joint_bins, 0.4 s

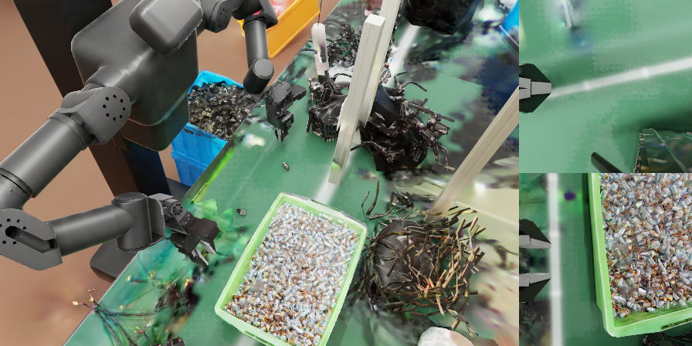R joints -30 -90 78 -145 -104 1 -55, 258 -269 133, 43 0 -90, -9 -99 -5, 29. L joints 2 73 -48 -131 143 -41 58, 244 308 30, 10 1 -100, 95 -29 9, 0. Camera 592 -646 1133, -25 55 -79, 91 42 0

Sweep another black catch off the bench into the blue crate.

128 128 128 128 128 128 128 69 98 77 119 149 103 89 164 0
